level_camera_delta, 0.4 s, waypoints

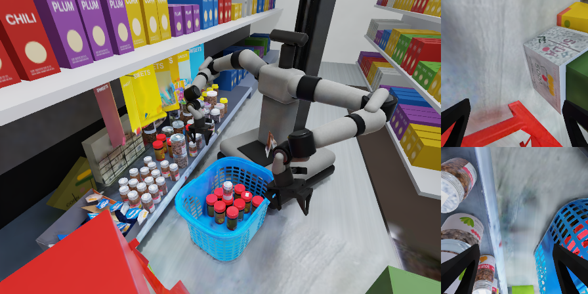R -103 632 966, 1 99 -16, 93 -7 -37, 71. L 222 551 464, 30 88 -36, 66 -47 -59, 89. Camera 761, 0 56 83, 100 0 0

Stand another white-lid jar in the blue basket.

R450516568495514510502 L500500500500500500499
